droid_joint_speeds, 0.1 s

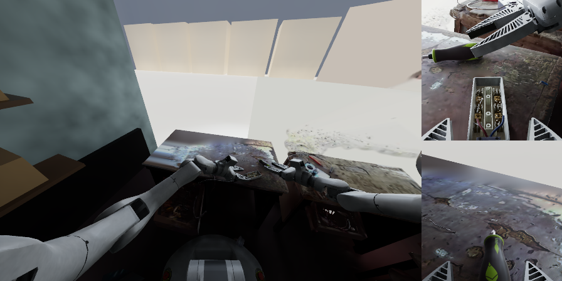R joints 5 -74 -111 -71 85 33 23, 621 -391 43, 81 43 -41, 47 -88 0, 67. L joints 24 18 45 -84 -12 26 -38, 536 -196 49, 24 -83 -50, -96 -28 0, 71. Base. Camera 44 29 646, 82 -1 -57, 0 -100 2

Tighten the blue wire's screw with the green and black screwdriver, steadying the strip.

[0.63, -0.86, -0.02, -0.97, -0.49, -0.94, -0.09, 0.38, -0.12, 0.33, -0.09, -0.87, -0.07, 1.02, -0.12, 0.39, 0.000, 0.000, 0.00]
